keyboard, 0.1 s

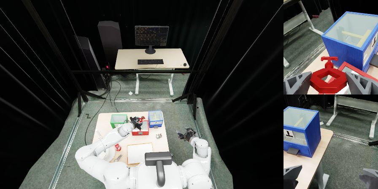R 352 1032 430, -27 57 77, 94 0 33, 79. L -24 1060 549, 50 57 66, 66 24 -71, 42. Camera 1274, -1 77 64, 100 1 0

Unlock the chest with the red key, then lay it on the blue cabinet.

L> d7 f1 w2 i2 q2 l2 x42
